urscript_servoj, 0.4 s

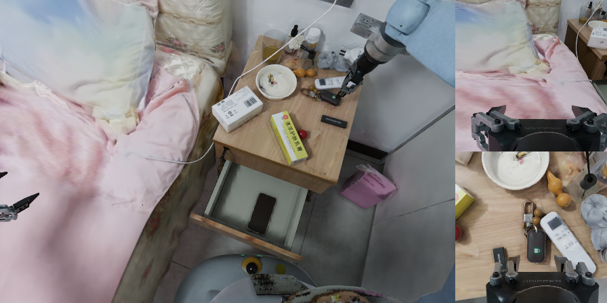R joints -117 -72 48 59 86 -25 -56, 635 -246 70, 7 12 -99, 89 -46 0, 56. L joints 122 -38 -109 -93 -40 24 74, 299 572 138, 70 -40 -59, -48 -88 2, 104. Camera 122 79 807, 38 1 -93, 3 -100 0
servoj([-2.0504, -1.2573, 0.8420, 1.0317, 1.5071, -0.4424, -0.9720]) # right
rq_move(116) # right
servoj([2.1225, -0.6660, -1.9012, -1.6211, -0.7023, 0.4263, 1.2882]) # left
rq_move(0) # left

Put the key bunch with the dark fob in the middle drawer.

servoj([-2.1222, -1.2579, 0.8545, 1.0287, 1.5213, -0.4263, -0.9062]) # right
rq_move(117) # right
